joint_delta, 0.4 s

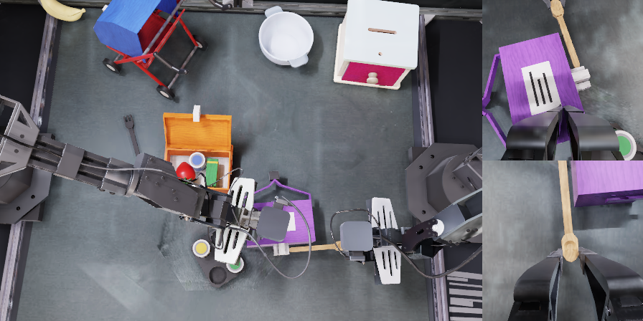R joints 43 -19 66 -47 25 79, -119 -236 50, -5 51 -86, 100 8 -2, 16. L joints -11 23 10 2 23 0, -101 -65 69, -9 -56 -82, -98 17 -1, 0. Camera -196 -25 939, 26 0 -97, 4 -100 1

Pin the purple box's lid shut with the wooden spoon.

R481519486502488481485 L498507504496504506500
